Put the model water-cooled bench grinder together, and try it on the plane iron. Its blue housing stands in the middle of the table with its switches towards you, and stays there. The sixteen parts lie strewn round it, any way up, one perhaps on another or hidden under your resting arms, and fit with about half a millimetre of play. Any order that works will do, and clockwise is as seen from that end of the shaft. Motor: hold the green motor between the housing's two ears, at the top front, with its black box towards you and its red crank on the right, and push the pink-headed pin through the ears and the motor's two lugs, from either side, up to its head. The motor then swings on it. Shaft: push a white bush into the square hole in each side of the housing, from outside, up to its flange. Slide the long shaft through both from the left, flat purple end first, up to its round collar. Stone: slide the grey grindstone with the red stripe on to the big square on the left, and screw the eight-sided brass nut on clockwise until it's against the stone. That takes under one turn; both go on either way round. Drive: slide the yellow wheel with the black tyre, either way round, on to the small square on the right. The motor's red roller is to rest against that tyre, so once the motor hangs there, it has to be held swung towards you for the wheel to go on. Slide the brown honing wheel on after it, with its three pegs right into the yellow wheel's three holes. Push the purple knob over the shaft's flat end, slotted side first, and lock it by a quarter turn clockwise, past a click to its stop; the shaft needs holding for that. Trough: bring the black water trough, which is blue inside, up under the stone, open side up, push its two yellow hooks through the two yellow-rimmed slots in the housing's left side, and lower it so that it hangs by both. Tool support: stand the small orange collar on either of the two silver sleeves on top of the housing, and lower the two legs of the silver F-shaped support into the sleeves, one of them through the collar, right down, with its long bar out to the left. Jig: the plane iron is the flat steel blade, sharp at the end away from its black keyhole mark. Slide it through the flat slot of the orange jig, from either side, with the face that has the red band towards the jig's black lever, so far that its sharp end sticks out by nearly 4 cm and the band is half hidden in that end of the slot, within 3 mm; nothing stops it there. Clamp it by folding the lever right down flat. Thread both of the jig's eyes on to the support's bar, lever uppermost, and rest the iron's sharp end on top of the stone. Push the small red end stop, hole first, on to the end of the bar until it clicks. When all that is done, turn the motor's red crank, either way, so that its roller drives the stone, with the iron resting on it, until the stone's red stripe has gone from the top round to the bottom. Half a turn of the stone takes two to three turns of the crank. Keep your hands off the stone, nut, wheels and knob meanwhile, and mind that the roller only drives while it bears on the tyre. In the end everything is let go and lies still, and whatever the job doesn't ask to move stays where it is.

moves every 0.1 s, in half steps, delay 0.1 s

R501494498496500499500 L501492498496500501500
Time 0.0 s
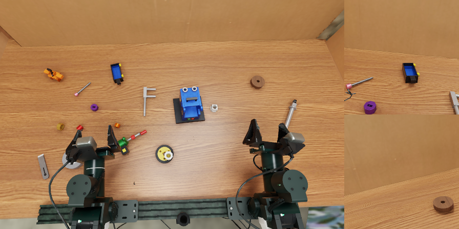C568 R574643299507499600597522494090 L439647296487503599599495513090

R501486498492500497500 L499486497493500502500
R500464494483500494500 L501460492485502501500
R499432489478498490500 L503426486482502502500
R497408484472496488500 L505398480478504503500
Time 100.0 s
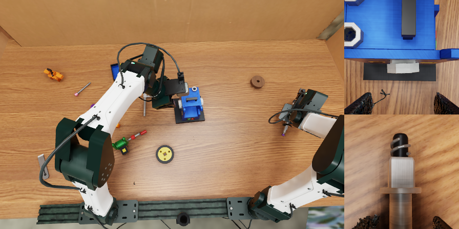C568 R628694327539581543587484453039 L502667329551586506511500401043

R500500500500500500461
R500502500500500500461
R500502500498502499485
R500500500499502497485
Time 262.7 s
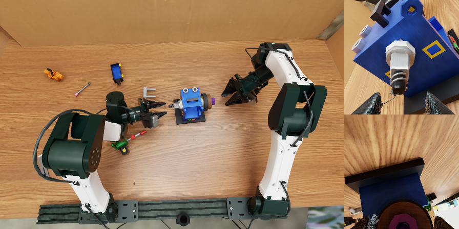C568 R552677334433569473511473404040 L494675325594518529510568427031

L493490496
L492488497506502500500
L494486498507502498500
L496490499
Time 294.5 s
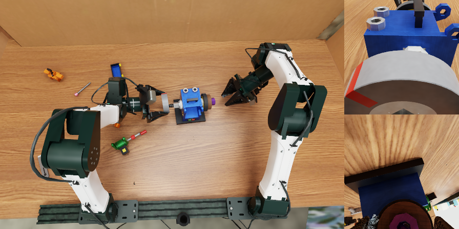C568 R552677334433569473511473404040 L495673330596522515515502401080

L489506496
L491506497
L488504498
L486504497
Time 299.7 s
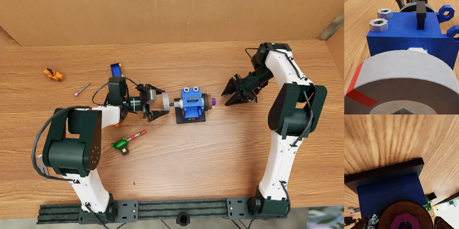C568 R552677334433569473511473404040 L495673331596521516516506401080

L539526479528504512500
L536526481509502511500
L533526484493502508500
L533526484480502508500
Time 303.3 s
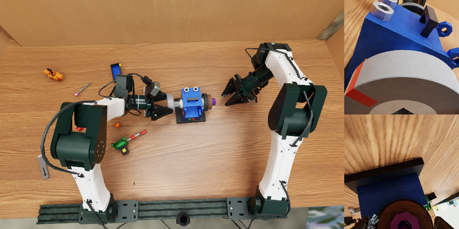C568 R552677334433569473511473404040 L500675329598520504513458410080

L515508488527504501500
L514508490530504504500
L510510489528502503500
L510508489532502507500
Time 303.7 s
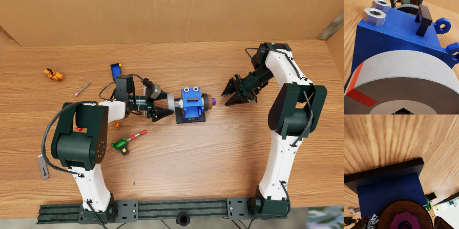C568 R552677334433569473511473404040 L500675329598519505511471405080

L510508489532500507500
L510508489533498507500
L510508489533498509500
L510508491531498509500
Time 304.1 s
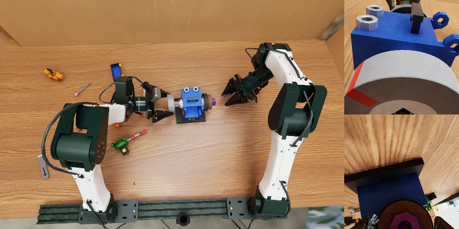C568 R552677334433569473511473404040 L500675329598519508511489401080

L510508491531498509500
L508508490531498509500
L508508490531498509500
L508508490533496509500
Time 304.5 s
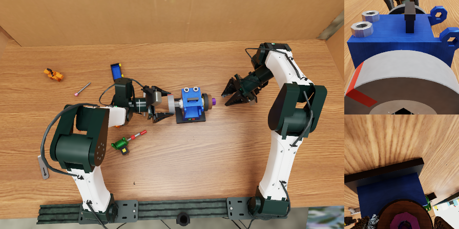C568 R552677334433569473511473404040 L500675329598519511511503401080

L508508490533496507500
L508508490531496509500
L507508492529498508500
L507508492531498509500
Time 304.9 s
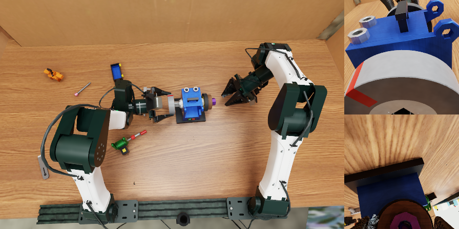C568 R552677334433569473511473404040 L500675329597518516511523403080

L507508492533496507500
L508508490533496507500
L507508492532496507500
L510508491530498506500
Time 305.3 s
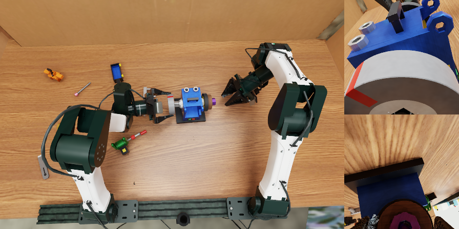C568 R552677334433569473511473404040 L500675329596517520511540409080

L506508494509498503500
L504508495491498501500
L504508495478500501500
L504506495471500498500
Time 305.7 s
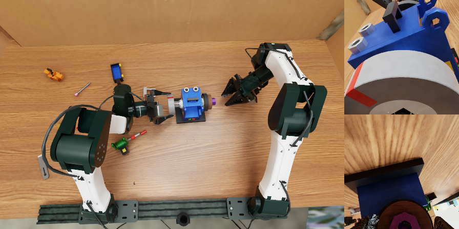C568 R552677334433569473511473404040 L500675329596518521511545411080

L505498498472500497500
L505500498467498497500
L505500498465498497500
L505500498465500497500
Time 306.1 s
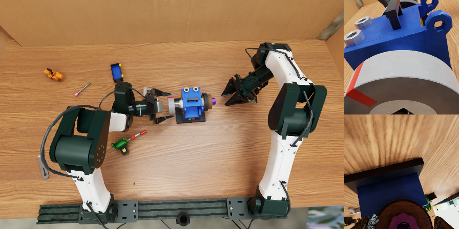C568 R552677334433569473511473404040 L501675328596520518511531406080

L505500498465500497500
L505500498465500497500
L505500498467500497500
L505500498465500497500
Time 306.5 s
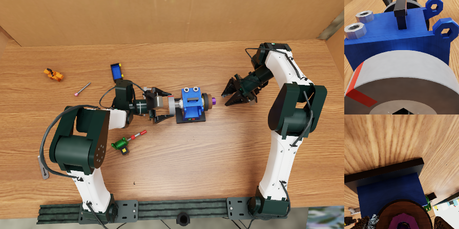C568 R552677334433569473511473404040 L501675328597521514511514402080

L505500498476500496500
L503500497486500497500
L503502497491500497500
L503502497494500498500
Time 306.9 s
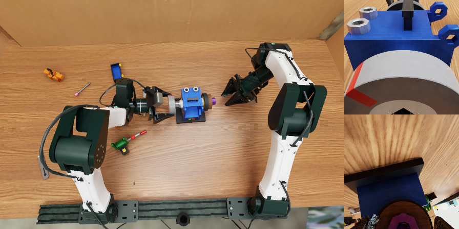C568 R552677334433569473511473404040 L501675329597522512512503401080

L504502495494500498500
L504502495
L504504495
L502504494
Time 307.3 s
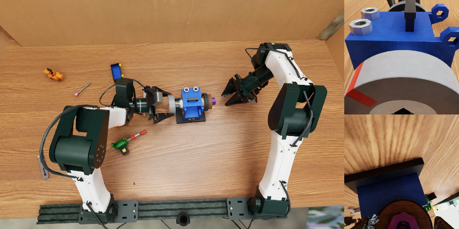C568 R552677334433569473511473404040 L501675329597521512512502401080

L502504494
L502504494
L502504494
L501504496
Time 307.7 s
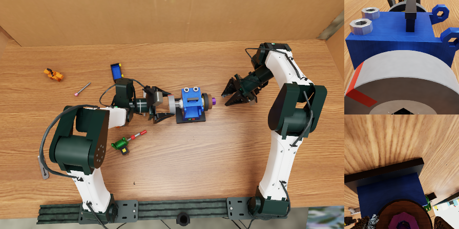C568 R552677334433569473511473404040 L501675329597521513513501401080

L501504496
L499504496
L509504499
L520504498
L525502502
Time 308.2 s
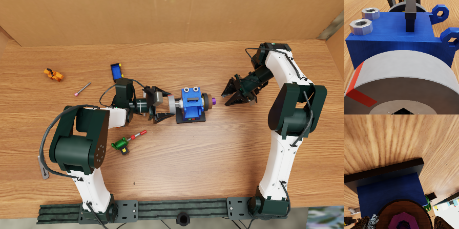C568 R552677334433569473511473404040 L501675329597521513513502401080

L529502502
L525502502
L520502503
L518502504
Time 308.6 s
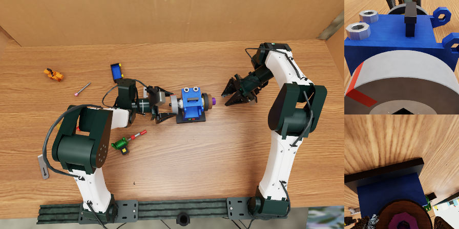C568 R552677334433569473511473404040 L503675329597521513513501401080

L520502503
L522502503
L520502505
L516500503
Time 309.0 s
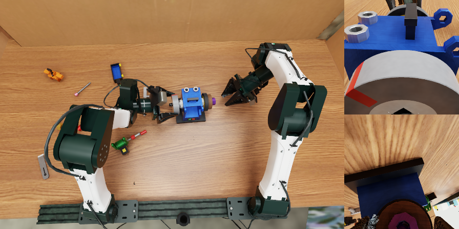C568 R552677334433569473511473404040 L505675329597521513513501401080

L509500505
L504500506
L504500506
L504500506
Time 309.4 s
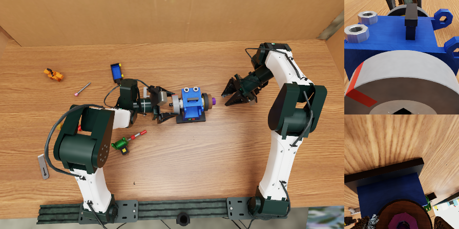C568 R552677334433569473511473404040 L505675329597521513513500401080

L504500506
L504500506
L504500506
L504500506
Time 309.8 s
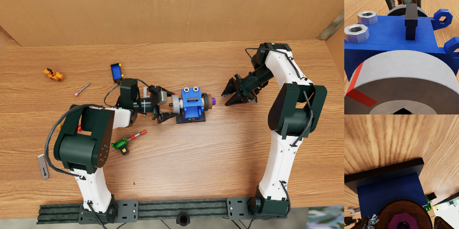C568 R552677334433569473511473404040 L505675329597521512513500401080

L502500505
L502500505
L501500504
L501500504
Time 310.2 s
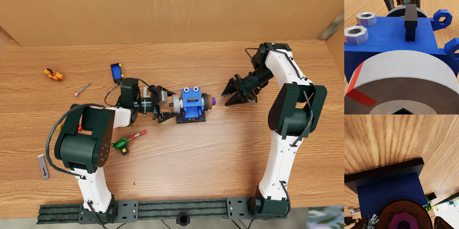C568 R552677334433569473511473404040 L505675329597521512512500401080

L501500504
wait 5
L499500504502496501514
L499500504502498501510
L497504501499498502506
L494508498
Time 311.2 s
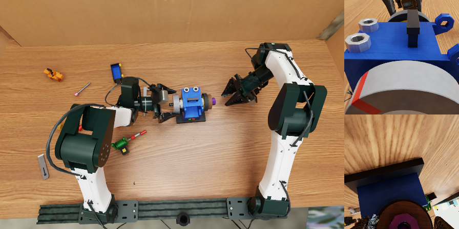C568 R552677334433569473511473404040 L506674330597520512512503401089

L495510496
L495508496
L489506494
L483504494496500499500
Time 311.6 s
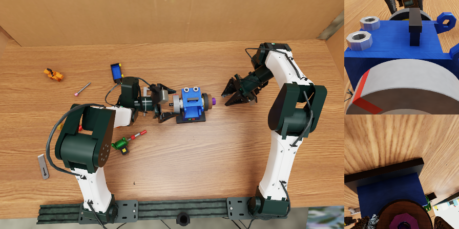C568 R552677334433569473511473404040 L506674330597521512512502401089

L479502493
L474500491
L462494489
L458488488
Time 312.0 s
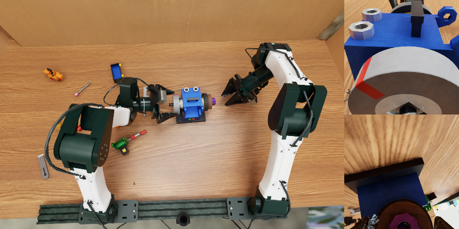C568 R552677334433569473511473404040 L503676330597522513513499401089

L458480488506504496500
L471472492512504496500
L477466494515506494500
L479466493512506496500
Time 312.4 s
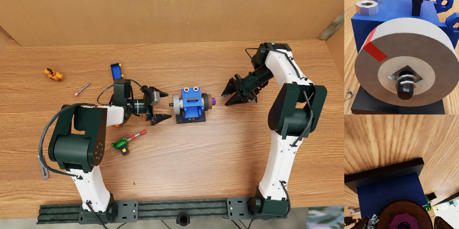C568 R552677334433569473511473404040 L498678329597523512514495401089

L478466497513504494500
L478460503516504495500
L478460503515504494500
L480460504516504495500
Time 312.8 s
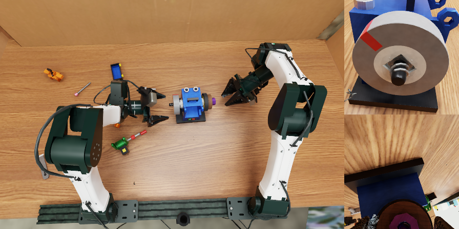C568 R552677334433569473511473404040 L495678327597524511513493401089

L482462504517502493500
L488464504516502495500
L492466504513504494500
L495468502510504495500
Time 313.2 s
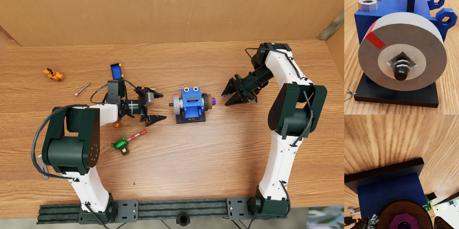C568 R552677334433569473511473404040 L493677327597523512513496401089

L494468504510502495500
L494470504511502493500
L494470504510502495500
L495474502508502494500
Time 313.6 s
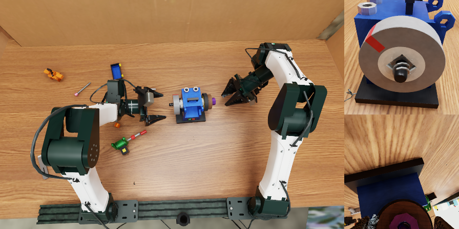C568 R552677334433569473511473404040 L493675328597522511512497401089

L497482501505502498500
L500492500
hold
hold
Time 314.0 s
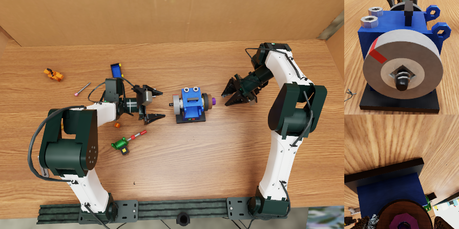C568 R552677334433569473511473404040 L492673328597520511511500401089

hold
L497502501497496501500
L497504503494494504500
L489508507484488509496
L484516509476480513500
L476520515470472519495
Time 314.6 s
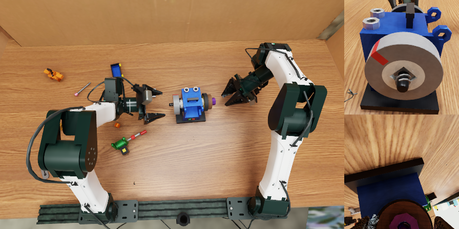C568 R552677334433569473511473404040 L492672328597522513513498401087

L472524514465468522500
L466532512460464524500
L463538509458460524500
L459540507458458524495
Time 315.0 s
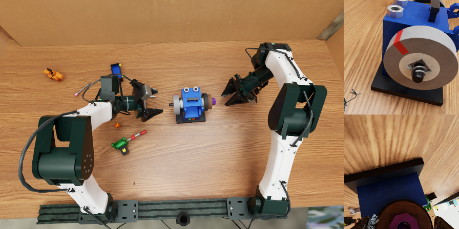C568 R552677334433569473511473404040 L488672331592533522527487405083

L457542502456456523495
L453544501456456523495
L450544498456454523500
L446542496459452522500
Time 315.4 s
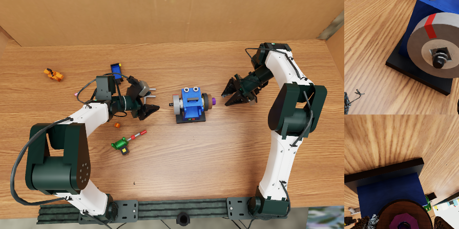C568 R552677334433569473511473404040 L483673332584544530544476413078

L445542494459452520500
L444542491461450521495
L443542489461450521495
L439540486462448519495
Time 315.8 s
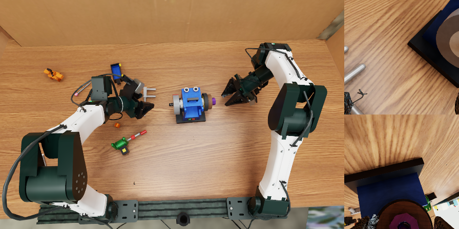C568 R552677334433569473511473404040 L475675333571559539565468432073

L438538485464448517500
L435538480466446518500
L434538477466446518500
L433536475468444519495
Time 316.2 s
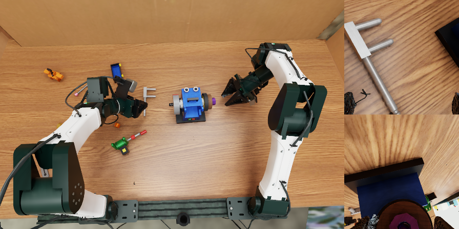C568 R552677334433569473511473404040 L468676332556569545581465453070

L431534474468444519495
L428534471471442517495
L426532470473442518500
L425530466475440519500
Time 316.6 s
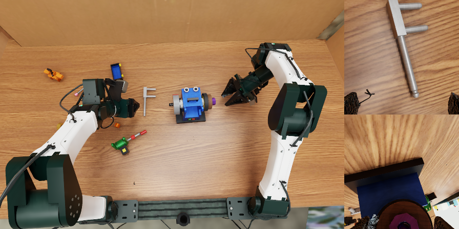C568 R552677334433569473511473404040 L459677329539578548592467479063

L426528464475440519500
L424526461477440517495
L421524458479440518495
L423522454481440519495
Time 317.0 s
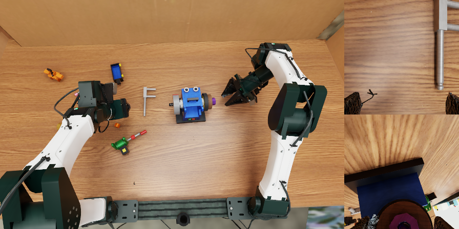C568 R552677334433569473511473404040 L450677326522585549596472506060

L423520452483438519500
L421518452484438522500
L420516449484438522500
L420514445486438523495
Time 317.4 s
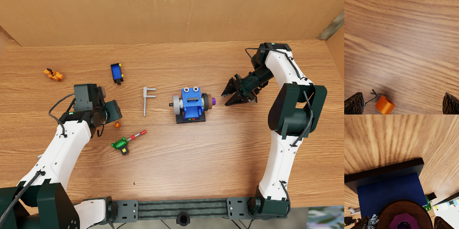C568 R552677334433569473511473404040 L441675321503588547593479532056

L420510443488438521495
L421508441492438523500
L421506439493438525500
L420508443493438525500
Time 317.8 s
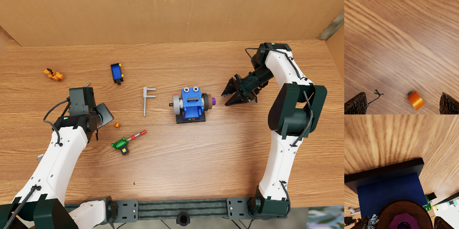C568 R552677334433569473511473404040 L432673315487589544584486553052

L418510449493438525500
L411522463495438526500
L409530475497438528500
L405546488497440528500
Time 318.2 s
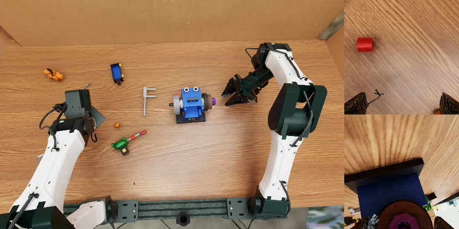C568 R552677334433569473511473404040 L421671310466586538565492576052

L402560496497442528500
L425548491496456524500
L431542487494458523500
L434538490497462522500
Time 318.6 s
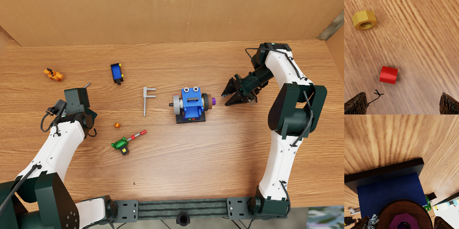C568 R552677334433569473511473404040 L411677312452582530548496588052

L433540492497462522500
L450526491498470518500
L456520493500474519500
L458518494500476519500
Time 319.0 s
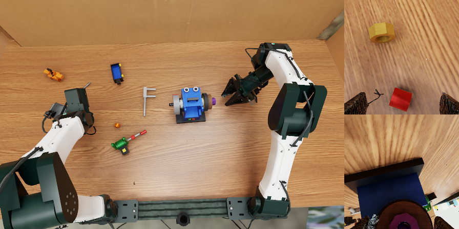C568 R552677334433569473511473404040 L403682312442579523534498594052

L458522492498476518500
L462522489497478516500
L465518490497480516500
L469516491495484513500
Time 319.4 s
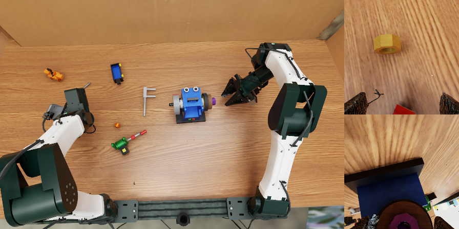C568 R552677334433569473511473404040 L399684312438576519527497596052

L471516492495484513500
L469516491497484514500
L472516490497484514500
L477516488495486513500
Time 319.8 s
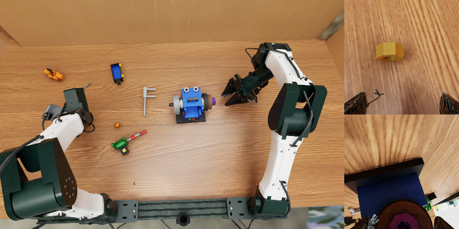C568 R552677334433569473511473404040 L397685312435574518522496597052

L481514487494488513500
L482512490494490511500
L484510490494492511500
L486510491494492511500
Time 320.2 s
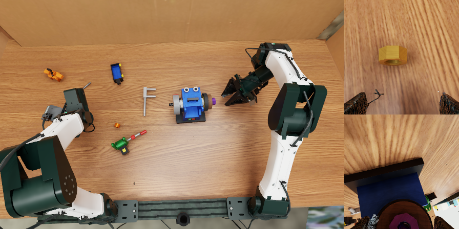C568 R552677334433569473511473404040 L396686312434574516521497598052

L486510491495492509500
L489508490496494507500
L491502495498496506500
L495500496
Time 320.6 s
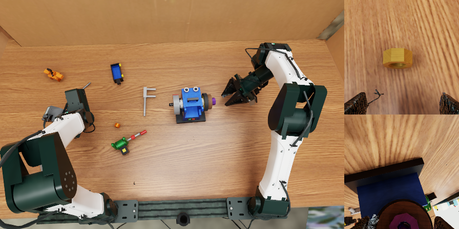C568 R552677334433569473511473404040 L395687311432572514518499598052

L497502497
hold
hold
hold
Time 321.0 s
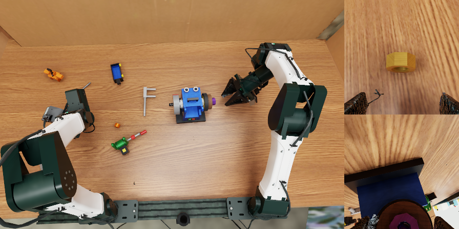C568 R552677334433569473511473404040 L394687311430571512517500599052

hold
L491512501
L480520502
L475530500
L475534498494506498500
L489528496492508497500
